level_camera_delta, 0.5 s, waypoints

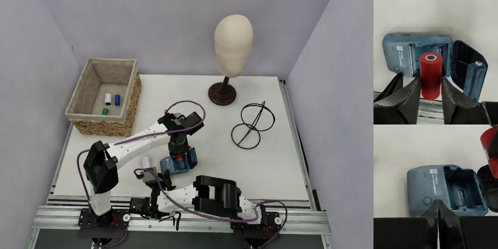R -83 934 319, 5 20 98, 90 -44 4, 0. L -31 869 382, -5 95 31, 98 -2 20, 25. Camera 991, 0 86 51, 100 0 0

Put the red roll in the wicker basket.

R504529495487500497500 L421447542502503517484
